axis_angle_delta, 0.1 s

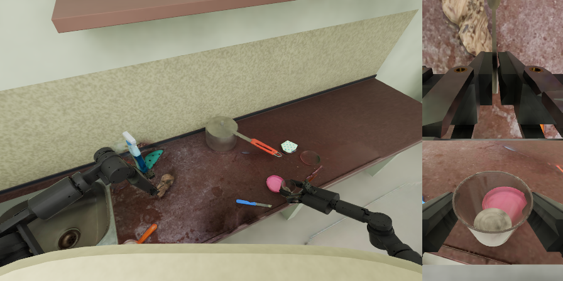R 571 -337 90, 65 53 -55, 63 -78 0, 63. L 547 249 102, 20 -19 -96, -70 -71 0, 6. Base. Camera 119 2 898, 67 0 -74, 0 -100 0

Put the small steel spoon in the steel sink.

right position: 0.0 0.0 0.0; gripper: 5.7
left position: -0.8 5.4 0.5; rotation: 0.08 0.05 1.00 7.7; gripper: 0.0
base: 0.0 0.0 0.0
